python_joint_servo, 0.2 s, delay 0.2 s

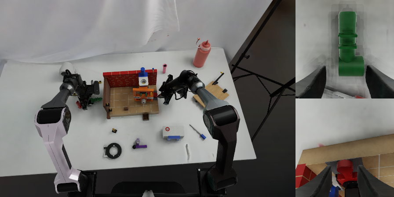R joints 17 124 -88 35 50 96, 427 -86 74, 12 49 -87, -98 21 -2, 33. L joints 3 128 -89 -2 56 85, 423 316 19, 1 -2 -100, -99 -15 0, 51. Camera -7 -10 940, 42 0 -91, -3 -100 -1
right.servo_j([0.298, 2.158, -1.542, 0.612, 0.874, 1.676])
right.gripper.move(0.033)
left.servo_j([0.060, 2.231, -1.549, -0.042, 0.984, 1.488])
left.gripper.move(0.051)

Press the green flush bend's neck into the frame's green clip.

left.servo_j([0.058, 2.236, -1.546, -0.041, 0.991, 1.494])
left.gripper.move(0.000)
